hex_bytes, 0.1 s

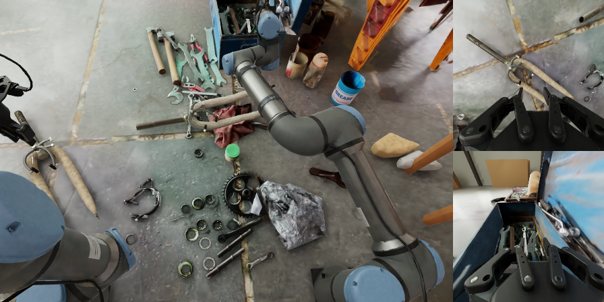R 174 706 1071, 2 42 91, 100 0 -2, 46. L -586 700 401, 0 100 -1, 97 -1 -23, 48. Camera 880, 3 88 47, 100 -4 0

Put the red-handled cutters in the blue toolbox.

8298017EB800800800680800800800800800800730
